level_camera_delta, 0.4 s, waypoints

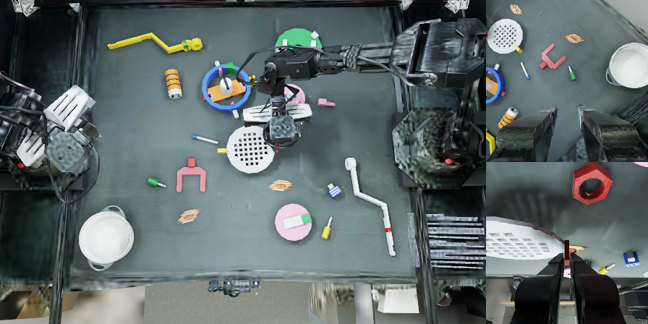R 81 931 266, 5 81 -59, 100 -1 8, 5. L -279 725 212, 35 93 -11, -66 16 -73, 20. Camera 990, 0 97 24, 100 0 0

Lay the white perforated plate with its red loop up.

R488509490483506501495 L502504502502501501499
